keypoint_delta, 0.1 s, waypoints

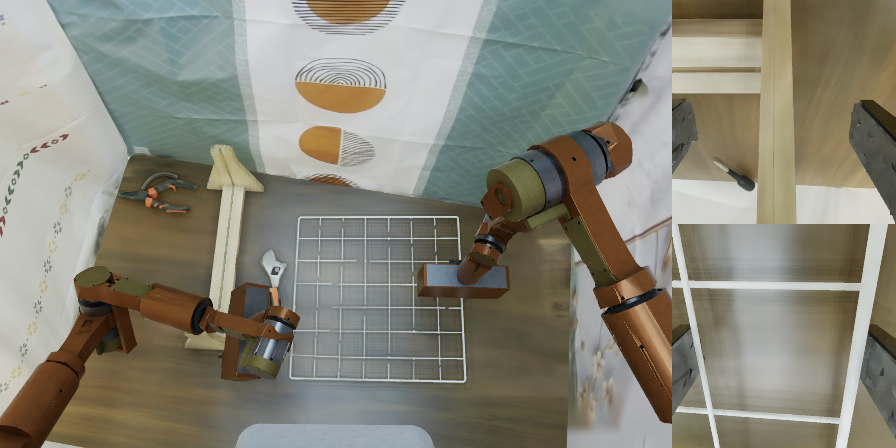R 234 1172 279, -1 100 1, 100 1 -3, 52. L -206 1105 177, -46 89 3, -6 0 -100, 52. Camera 1206, 0 94 35, 100 0 0

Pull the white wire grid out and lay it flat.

R500500500484500500516500500 L510495500499500490501500510
